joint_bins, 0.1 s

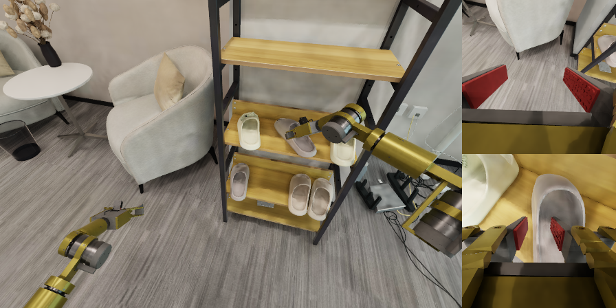R joints -40 79 -145 62 26 -51 -154, 792 -273 736, 64 21 -74, 31 -95 1, 37. L joints -79 -91 106 -100 20 44 -23, 565 410 538, 74 -1 -67, 0 -100 1, 83. Torso joints 80. Base. Camera 61 -1 1341, 71 -1 -70, -1 -100 0

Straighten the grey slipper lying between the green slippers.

130 128 122 125 132 133 131 118 128 128 128 128 128 128 128 255 128 128 128 128
